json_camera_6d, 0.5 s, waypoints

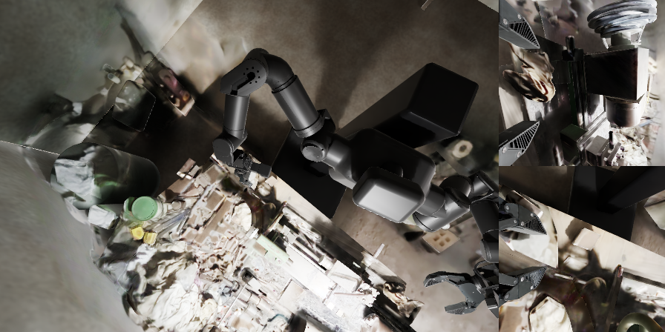R 11 59 1105, 26 32 91, -33 92 -23, 54. L 672 494 887, -63 58 52, -63 -77 10, 108. Camera 1176, 1 -14 -99
{"right": {"position": [0.011, 0.059, 1.105], "rotation": [0.906, 0.242, -0.347, -0.331, 0.916, -0.225], "gripper": 0.054}, "left": {"position": [0.672, 0.494, 0.887], "rotation": [-0.455, 0.265, -0.850, -0.628, -0.772, 0.095], "gripper": 0.108}}

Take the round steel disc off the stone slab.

{"right": {"position": [-0.059, 0.005, 1.112], "rotation": [0.959, 0.002, -0.283, -0.058, 0.980, -0.192], "gripper": 0.055}, "left": {"position": [0.672, 0.494, 0.887], "rotation": [-0.455, 0.265, -0.850, -0.628, -0.772, 0.095], "gripper": 0.108}}
